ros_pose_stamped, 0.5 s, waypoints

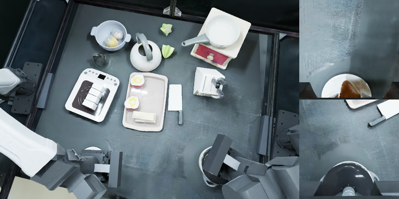R -128 -254 101, 10 37 -93, 95 -30 -2, 23. L -214 159 30, 1 -20 -98, -99 -17 2, 43. Camera -114 -29 712, 23 6 -97, 20 -98 -1
right_pose: {position: {x: -0.1277, y: -0.2538, z: 0.1007}, orientation: {x: -0.792, y: -0.580, z: -0.149, w: 0.121}}
right_gripper: {position: 0.0233}
left_pose: {position: {x: -0.2139, y: 0.1589, z: 0.0299}, orientation: {x: 0.762, y: -0.640, z: 0.071, w: 0.075}}
left_gripper: {position: 0.0426}

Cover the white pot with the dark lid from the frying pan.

right_pose: {position: {x: -0.1254, y: -0.2545, z: 0.0947}, orientation: {x: -0.791, y: -0.584, z: -0.146, w: 0.106}}
right_gripper: {position: 0.0178}
left_pose: {position: {x: -0.2082, y: 0.1670, z: 0.0250}, orientation: {x: 0.762, y: -0.641, z: 0.069, w: 0.059}}
left_gripper: {position: 0.0602}
